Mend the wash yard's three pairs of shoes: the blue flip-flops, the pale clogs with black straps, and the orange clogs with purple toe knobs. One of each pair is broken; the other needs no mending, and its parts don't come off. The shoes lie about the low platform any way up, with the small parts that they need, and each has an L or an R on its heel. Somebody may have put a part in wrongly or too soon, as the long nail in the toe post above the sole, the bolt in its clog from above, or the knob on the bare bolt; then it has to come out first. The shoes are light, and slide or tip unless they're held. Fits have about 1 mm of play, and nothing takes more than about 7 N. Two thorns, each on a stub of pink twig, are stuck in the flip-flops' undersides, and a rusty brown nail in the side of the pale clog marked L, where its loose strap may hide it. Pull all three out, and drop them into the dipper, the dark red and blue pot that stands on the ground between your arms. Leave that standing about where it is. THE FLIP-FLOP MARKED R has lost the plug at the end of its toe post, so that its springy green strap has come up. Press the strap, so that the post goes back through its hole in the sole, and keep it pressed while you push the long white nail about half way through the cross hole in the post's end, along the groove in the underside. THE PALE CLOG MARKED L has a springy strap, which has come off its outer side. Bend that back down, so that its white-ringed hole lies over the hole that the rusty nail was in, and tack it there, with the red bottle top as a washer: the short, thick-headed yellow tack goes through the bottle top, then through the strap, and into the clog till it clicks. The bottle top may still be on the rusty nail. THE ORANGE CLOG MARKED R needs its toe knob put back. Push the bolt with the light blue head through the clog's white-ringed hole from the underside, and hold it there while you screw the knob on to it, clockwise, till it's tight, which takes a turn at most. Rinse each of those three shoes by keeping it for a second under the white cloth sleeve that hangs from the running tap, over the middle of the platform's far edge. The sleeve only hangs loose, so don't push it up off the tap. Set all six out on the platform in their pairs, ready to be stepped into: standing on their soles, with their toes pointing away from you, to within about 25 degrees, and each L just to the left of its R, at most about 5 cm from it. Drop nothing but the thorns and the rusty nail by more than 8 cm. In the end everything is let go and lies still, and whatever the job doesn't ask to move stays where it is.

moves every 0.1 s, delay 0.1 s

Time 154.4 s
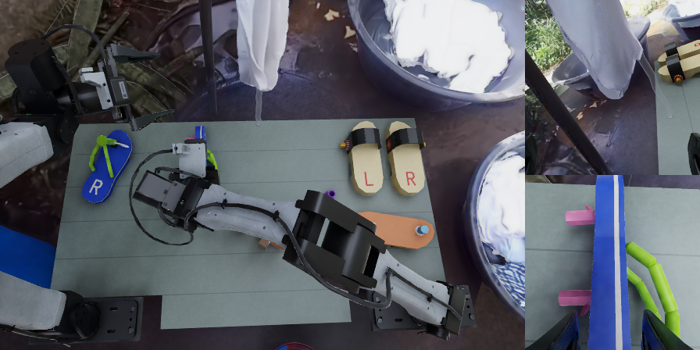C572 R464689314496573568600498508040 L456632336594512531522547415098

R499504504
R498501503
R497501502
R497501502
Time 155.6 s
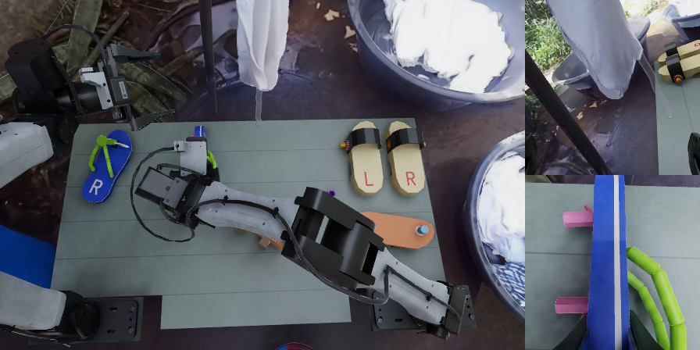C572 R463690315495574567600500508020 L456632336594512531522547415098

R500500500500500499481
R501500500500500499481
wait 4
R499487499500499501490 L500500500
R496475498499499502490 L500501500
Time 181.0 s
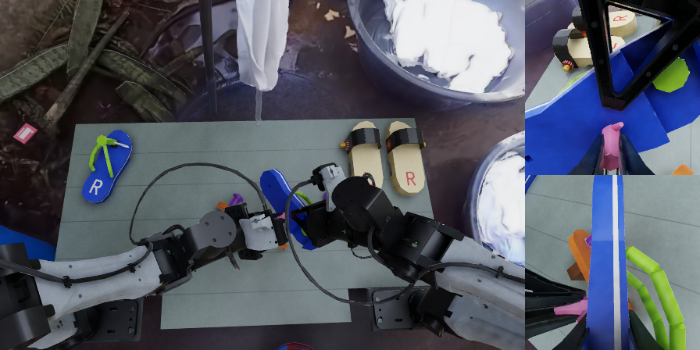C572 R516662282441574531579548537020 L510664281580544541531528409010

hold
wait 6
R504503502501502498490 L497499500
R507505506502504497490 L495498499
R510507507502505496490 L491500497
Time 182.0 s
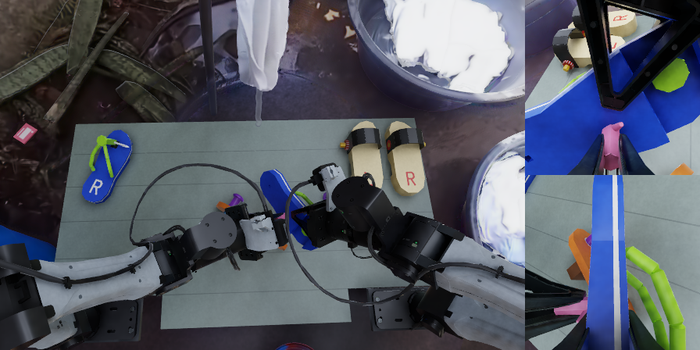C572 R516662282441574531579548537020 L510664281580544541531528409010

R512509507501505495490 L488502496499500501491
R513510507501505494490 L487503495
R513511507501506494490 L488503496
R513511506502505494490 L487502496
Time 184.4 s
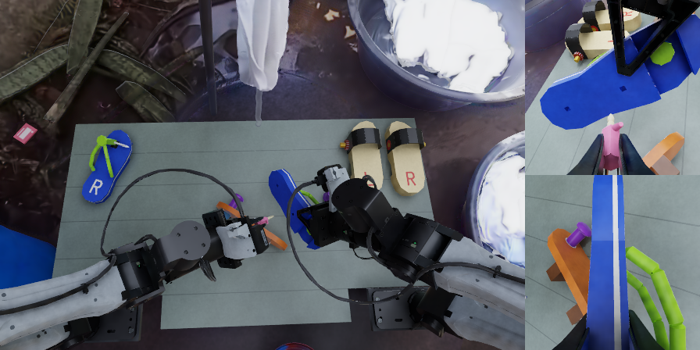C572 R520665283446577534584543534020 L500659277578545543533529410010

L501499498
hold
hold
hold
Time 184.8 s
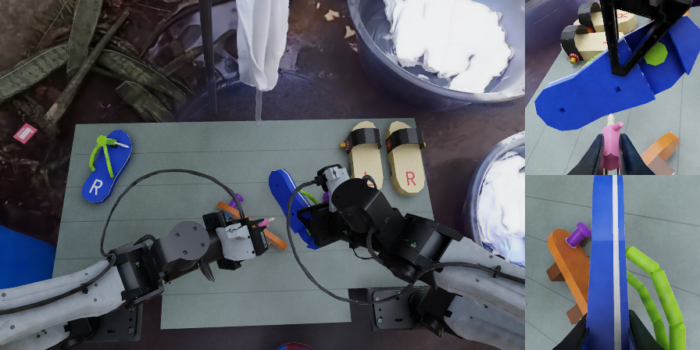C572 R520665283446577534584543534020 L501659277579544542532528409010

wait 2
R497495500506495501490 L507494493497500498491
R495490501511490502490 L515488486494501497491
R494490499514487502490 L517491474491503499491
R493490498515485502490 L521491464489506499491
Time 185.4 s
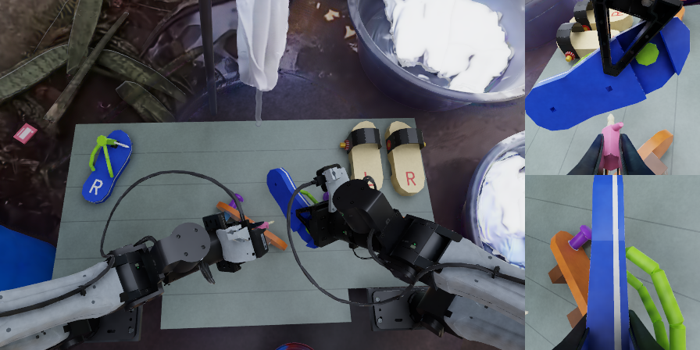C572 R519665284443574537581542540020 L502660273579548538529524408010

R492492496515484501490 L520493460487506499491
R494494496514485501490 L519497459486506501491
R495494498514486501490 L518501459486506502491
R495493499514487501490 L518502458486506503491
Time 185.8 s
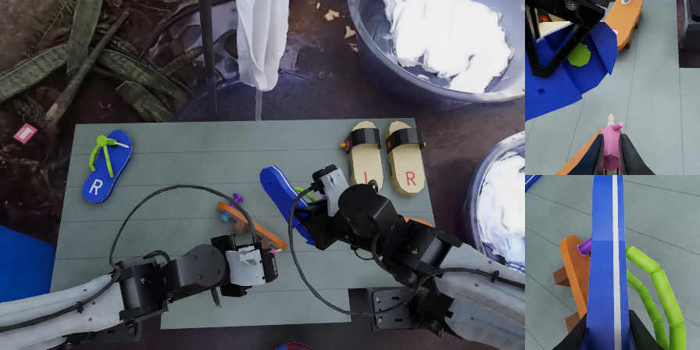C572 R517664284437568539575538555020 L505662260579556525520514403010

R496493498510490501490 L515499471490504502491
R496496498510490500490 L515501469489505502491
R496498499511489501490 L515504463488506504491
R495501498512487500490 L516508454486508506491
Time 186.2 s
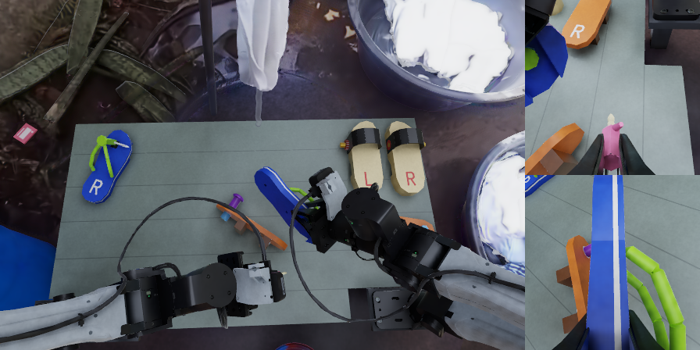C572 R516664285433562540569533564020 L507664250578561514514505401010

R497503497509489498490 L514504465489505504491
R497503496509489498490 L514503465489505503491
R496500498511489500490 L513504461488506504491
R495499498513487501490 L514506453486507506491
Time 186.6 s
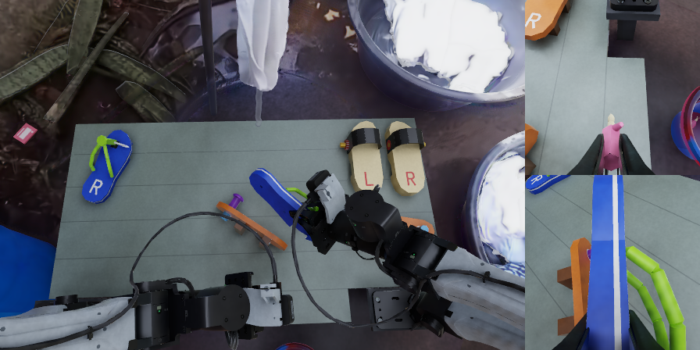C572 R515664285429558540563527573020 L510666239576565502506496400010

R496501497510489500490 L512504462488505505491
R496501496510488499490 L513504462488505505491
R495499497511488500490 L513505458487506506491
R495499497513487501490 L513507451486508507491
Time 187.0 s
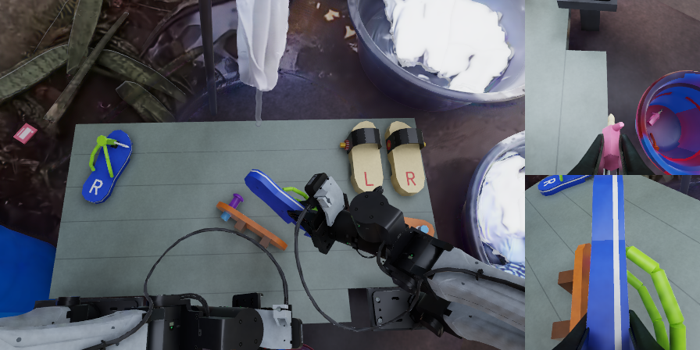C572 R514664285425552540556520580020 L512668227572569490500486401010

R496500496510489500490 L510505461489506506491
R496501495511488499490 L510506460489506506491
R494499496514486501490 L512507457489507507491
R494499496514486501490 L512508456490507507491
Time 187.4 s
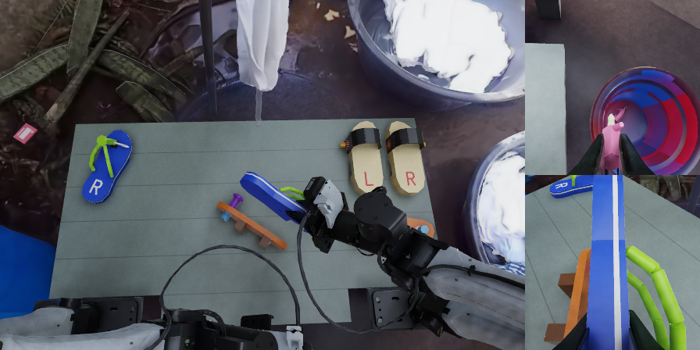C572 R513663286420545539548511587020 L514670216566571478493476403010

R494502494516484500490 L510507462492506506491
R494501494518482501490 L509506467493505505491
R493500495520481501490 L507505476495503504491
R493502493521480501490 L505504483497502503491
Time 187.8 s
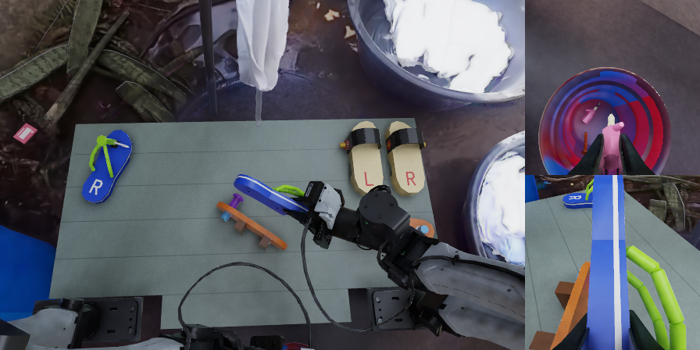C572 R511663287414536535537497593020 L516672207562572469489470405010

R491499493522479502490 L504503489498501503533
R490497495522480502490 L505502490498500502533
R489494497522480502490 L505502490498500502521
R487491500524481503490 L504503491
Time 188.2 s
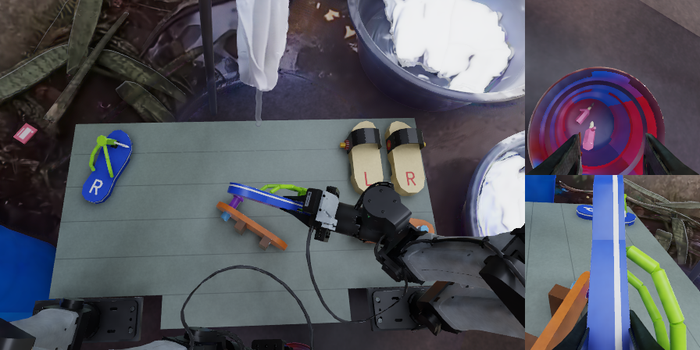C572 R509663287408527528522478595020 L517672206561572469489469406041

R487489501525480504490 L503496496498500501500
R487490501526480504490 L503490503498498499500
R489493499525480504490 L500482514496496499506
R490495498526480504490 L497475524494493501506
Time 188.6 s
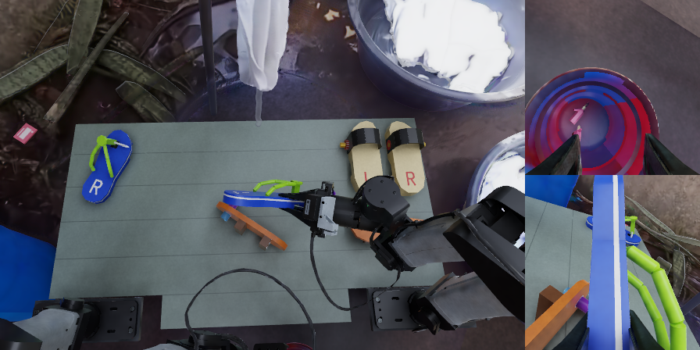C572 R507662288403519518508458590020 L516673205559574467490467406044

R491495498523481504490 L496465533493491500512
R492495497521483503490 L497460536493490499510
R492494497520484504490 L496459536493490499505
R494494498516488503490 L498469525495493498500
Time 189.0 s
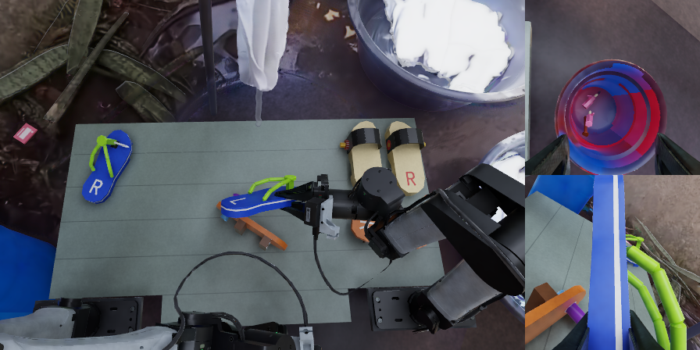C572 R505661288401514506497441581020 L512665216558576469502461408056

R494496499515489503490 L498470525496494498510
R494497499515489503490 L494469529496493499510
R494498501516488503490 L493464536496491499505
R495497500513490503490 L498467528498494496500
